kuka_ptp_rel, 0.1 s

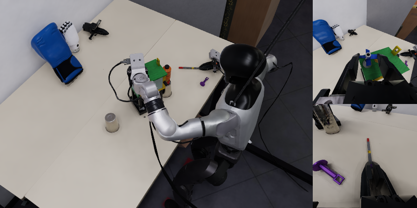R joints 7 -61 18 22 53 -23 35, 257 -283 9, 80 43 -42, 48 -88 1, 8. L joints -88 60 -44 12 -77 51 -20, 402 67 275, 59 -68 -42, -76 -65 0, 42. Camera -96 729 1237, 29 -48 -83, -85 -52 0

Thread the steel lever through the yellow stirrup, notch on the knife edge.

R: PTP_REL {A1 0.28, A2 -0.32, A3 -0.17, A4 -0.44, A5 0.44, A6 0.25, A7 0.05}
R: GRIP(0.0)
L: PTP_REL {A1 0.03, A2 0.02, A3 0.03, A4 -0.07, A5 -0.06, A6 0.03, A7 0.06}
L: GRIP(0.0)
